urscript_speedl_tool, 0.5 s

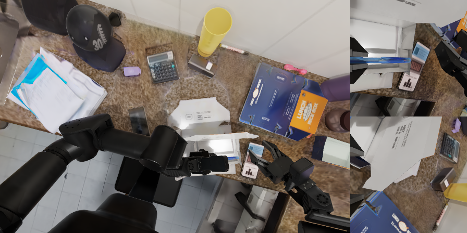R 314 572 -112, -35 73 59, 87 2 50, 56. L 162 622 -168, 71 70 -9, 8 -21 -97, 10. Camera 724, 0 100 1, 100 0 0

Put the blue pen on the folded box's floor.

speedl(in_tool([0.000, 0.000, 0.000, 0.00, 0.00, 0.00]), a=5) # right
rq_move(123) # right
speedl(in_tool([-0.060, -0.004, 0.083, 0.00, 0.00, 0.00]), a=5) # left
rq_move(255) # left
